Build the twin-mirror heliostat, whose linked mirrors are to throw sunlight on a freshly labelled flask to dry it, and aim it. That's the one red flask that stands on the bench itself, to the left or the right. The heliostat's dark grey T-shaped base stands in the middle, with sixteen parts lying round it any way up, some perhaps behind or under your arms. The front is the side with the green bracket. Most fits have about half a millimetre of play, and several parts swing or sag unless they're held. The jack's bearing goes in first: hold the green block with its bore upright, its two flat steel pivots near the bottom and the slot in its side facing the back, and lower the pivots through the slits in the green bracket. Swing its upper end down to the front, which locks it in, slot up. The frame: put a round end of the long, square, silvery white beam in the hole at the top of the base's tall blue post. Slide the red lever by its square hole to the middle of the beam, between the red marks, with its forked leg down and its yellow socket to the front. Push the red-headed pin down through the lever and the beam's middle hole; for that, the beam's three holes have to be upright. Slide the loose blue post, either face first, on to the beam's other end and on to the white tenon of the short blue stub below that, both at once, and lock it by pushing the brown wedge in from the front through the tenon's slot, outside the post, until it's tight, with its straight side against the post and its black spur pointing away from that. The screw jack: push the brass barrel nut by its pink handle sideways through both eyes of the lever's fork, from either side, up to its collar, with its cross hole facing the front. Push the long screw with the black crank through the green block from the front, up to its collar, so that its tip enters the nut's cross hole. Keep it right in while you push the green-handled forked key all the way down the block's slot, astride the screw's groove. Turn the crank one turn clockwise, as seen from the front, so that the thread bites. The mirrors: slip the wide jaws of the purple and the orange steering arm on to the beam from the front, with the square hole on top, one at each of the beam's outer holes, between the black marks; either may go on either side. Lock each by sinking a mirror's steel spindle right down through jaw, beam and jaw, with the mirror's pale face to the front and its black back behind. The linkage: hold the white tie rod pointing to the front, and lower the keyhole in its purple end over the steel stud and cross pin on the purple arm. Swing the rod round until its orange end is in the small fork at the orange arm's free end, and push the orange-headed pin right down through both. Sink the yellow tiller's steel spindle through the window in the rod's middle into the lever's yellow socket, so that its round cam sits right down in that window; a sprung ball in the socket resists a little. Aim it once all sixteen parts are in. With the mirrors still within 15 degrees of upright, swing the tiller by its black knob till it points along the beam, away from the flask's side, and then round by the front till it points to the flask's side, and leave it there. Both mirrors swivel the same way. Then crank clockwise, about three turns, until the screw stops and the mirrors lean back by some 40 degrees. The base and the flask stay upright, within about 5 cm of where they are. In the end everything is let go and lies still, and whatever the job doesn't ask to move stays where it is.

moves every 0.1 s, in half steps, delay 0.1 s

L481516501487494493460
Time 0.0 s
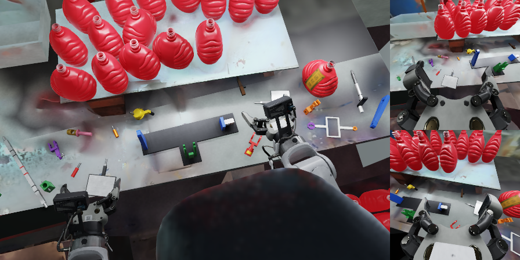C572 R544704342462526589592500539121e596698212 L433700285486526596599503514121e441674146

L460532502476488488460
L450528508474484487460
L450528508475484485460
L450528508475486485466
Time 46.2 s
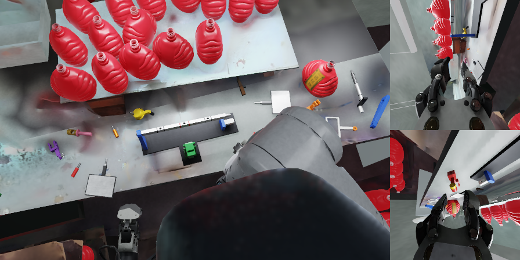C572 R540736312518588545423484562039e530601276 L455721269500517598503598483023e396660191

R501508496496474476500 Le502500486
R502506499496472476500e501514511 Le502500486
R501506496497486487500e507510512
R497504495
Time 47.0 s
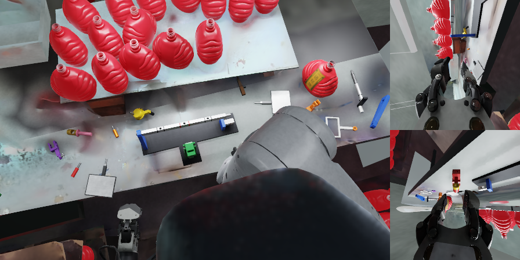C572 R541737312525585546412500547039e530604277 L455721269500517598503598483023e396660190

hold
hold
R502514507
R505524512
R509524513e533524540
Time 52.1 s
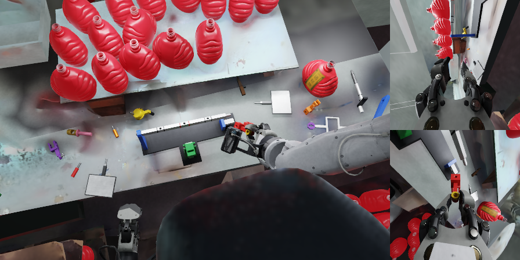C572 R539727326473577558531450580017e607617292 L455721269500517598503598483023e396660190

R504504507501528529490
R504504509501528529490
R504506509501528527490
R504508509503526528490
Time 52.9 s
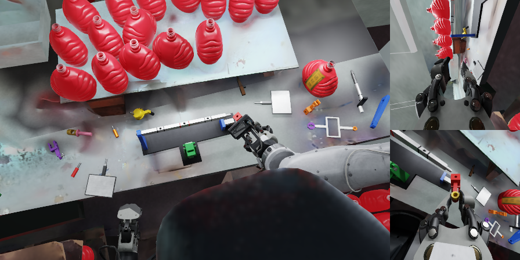C572 R538727330468562572575470559017e621641284 L455721269500517598503598483023e396660190

R504512507501528527490
R505512505501526527490
R503514505501526527490
R504514507501526527490
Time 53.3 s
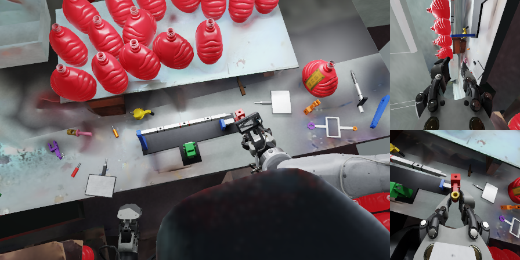C572 R538728332470553579590487542017e623651279 L455721269500517598503598483023e396660190

R500514506501526529490
R492510500499518518490
R487508494498508508490
R483502495500504506490
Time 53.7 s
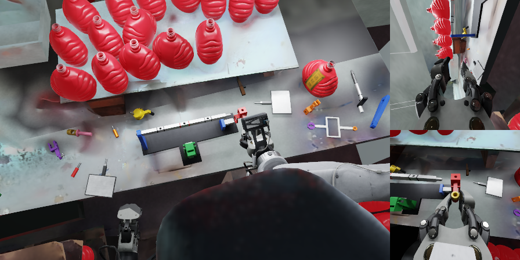C572 R538730334475548584596501528017e622660275 L455721269500517598503598483023e396660190

R482502497500504508490
R483504495498506506490
R490502497
R492502498
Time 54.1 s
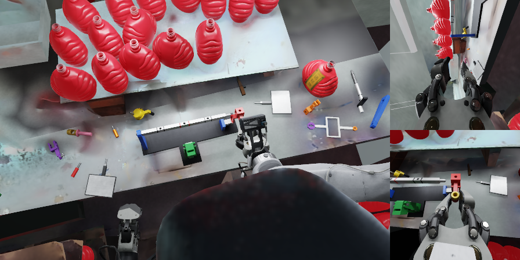C572 R535730333476547585597506524017e620662276 L455721269500517598503598483023e396660190

R498502501e503504497
Re504506493
hold
hold
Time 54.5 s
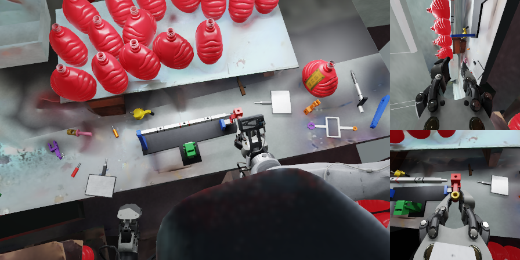C572 R534730333476547585597505525017e619662277 L455721269500517598503598483023e396660190

Re504504493
Re504504493
Re504504493
R496504499498498501490
R490506497493498502490
R493504496
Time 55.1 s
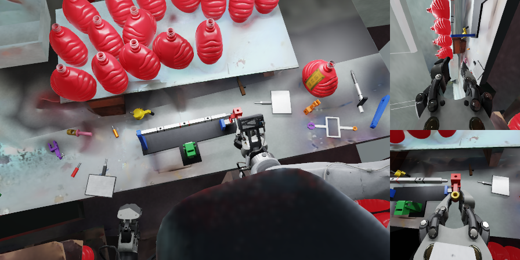C572 R534730333475548584597506525017e619662278 L455721269500517598503598483023e396660190

R489504493
R486502492
R489502495
R489500495e491494512
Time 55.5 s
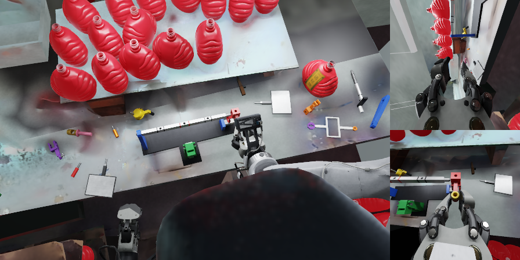C572 R532730333475549583597507525017e618662279 L455721269500517598503598483023e396660190

R487498494e488494515
R488498497
R492492500501496498490
R494486500
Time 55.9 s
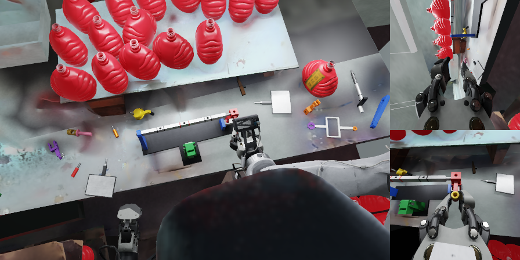C572 R531730332475550583597506525017e616661281 L455721269500517598503598483023e396660190

R494484500502498499490
R493478502503498497490e479464532
R493476504503498495490e474458535
R490474508507496498490
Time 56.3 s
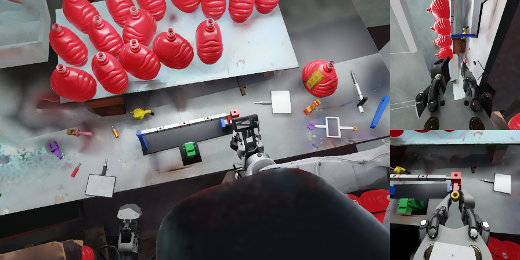C572 R531729332477552583597503525017e613656285 L455721269500517598503598483023e396660190

R482482504
R480490497
R482492497e477488517
R484492500e476486519
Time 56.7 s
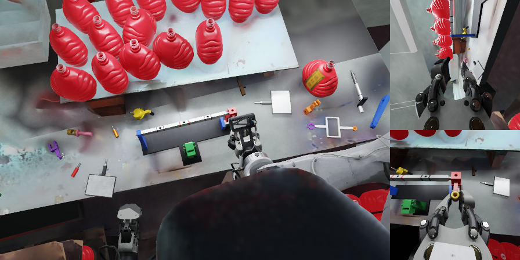C572 R529728332476551583596502526017e610653288 L455721269500517598503598483023e396660190

R479490501
R482490499
R484494498
R482494497e471486517
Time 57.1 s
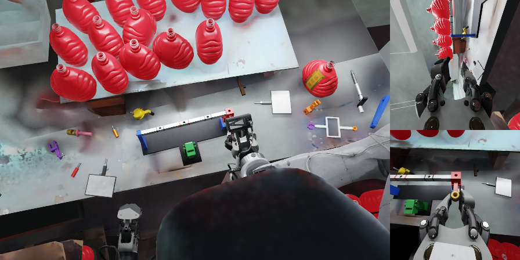C572 R527727331476550583596501527017e606651291 L455721269500517598503598483023e396660190

R482494497e467480522
R479488501
R479492501
R484494500
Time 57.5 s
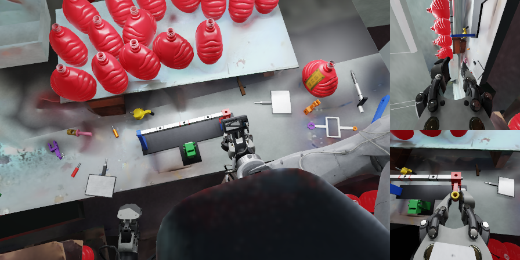C572 R524727330476550583596502527017e602650293 L455721269500517598503598483023e396660190

R484494498e469484517
R482494497e464478519
R479490501
R482490499
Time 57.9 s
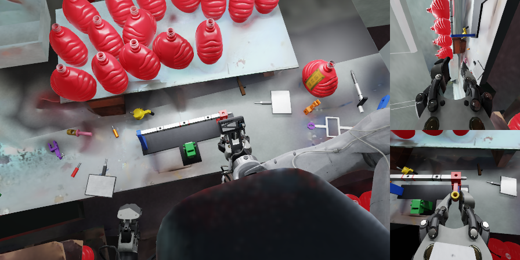C572 R521727330476550583596502526017e597648296 L455721269500517598503598483023e396660190

R484494498e470486511
R484494498e465480514
R479490501
R480492499
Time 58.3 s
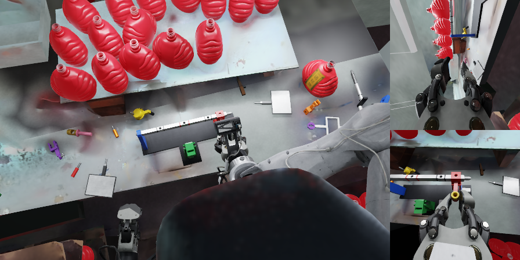C572 R519727329476550583596502526017e592646297 L455721269500517598503598483023e396660190

R484494498
R482494497e466480510
R482494497e458476512
R479488501
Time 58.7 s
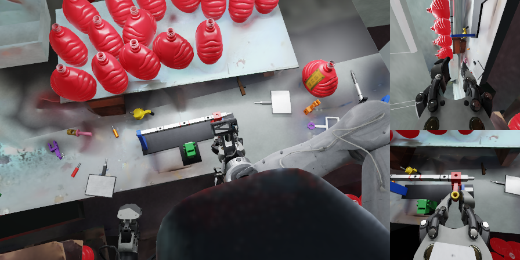C572 R517728328477551583597502526017e588645298 L455721269500517598503598483023e396660190

R478492496
R500500500500500500490
R500500500
hold
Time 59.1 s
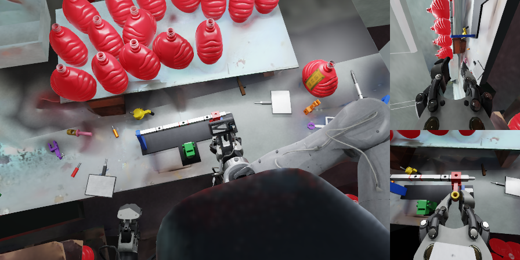C572 R516728329477551583597501526017e585643299 L455721269500517598503598483023e396660190

hold
hold
R499496502504498507490
R503496503507496514490
R504498501504496509490
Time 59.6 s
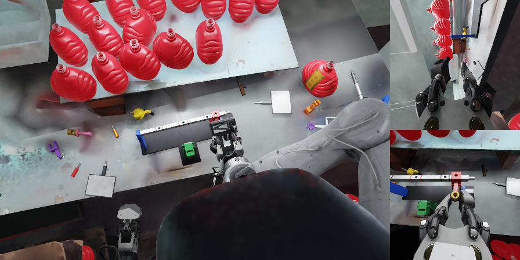C572 R516727329475548584596504527017e586644299 L455721269500517598503598483023e396660190

R504500499e499494502
hold
R498496501
R498496501
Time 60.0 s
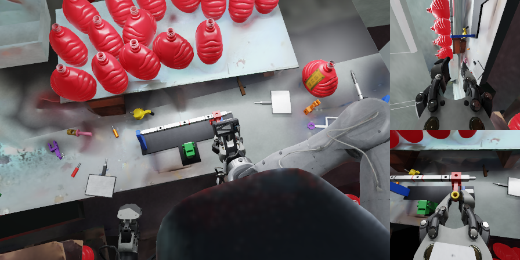C572 R517728329473548584596505528017e586643299 L455721269500517598503598483023e396660190

hold
R492498498
R486498496501500496490
R486500496
R485500496
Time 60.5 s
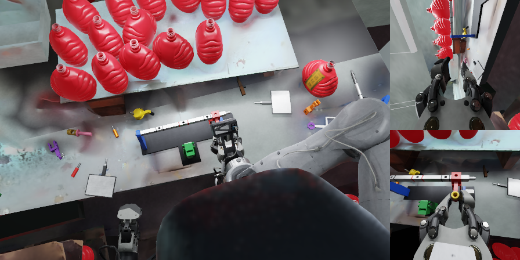C572 R515727329474547584596504528017e585643299 L455721269500517598503598483023e396660190

R487502494501500498490e470492504
R486500496e468488504
R484498498
R486500498
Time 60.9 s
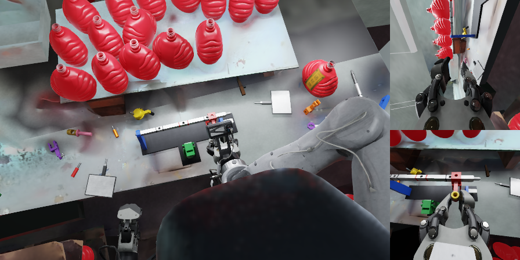C572 R513727328474548584596503528017e580643300 L455721269500517598503598483023e396660190

R488500499
R486502496e477494502
R486502496e472492503
R486498498
